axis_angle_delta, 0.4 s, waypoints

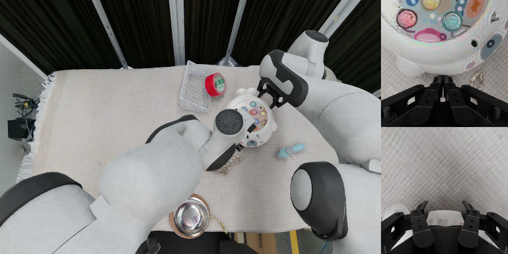R 692 -272 73, -14 13 -98, -67 -74 0, 51. L 505 -122 71, 17 -16 -97, -68 -74 0, 2. Camera 249 5 859, 35 4 -93, 9 -100 -1

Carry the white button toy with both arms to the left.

right position: -7.2 7.1 1.4; rotation: 0.52 0.85 -0.07 1.3
left position: -5.7 5.5 1.9; rotation: -0.56 -0.79 -0.25 1.5; gripper: 0.2
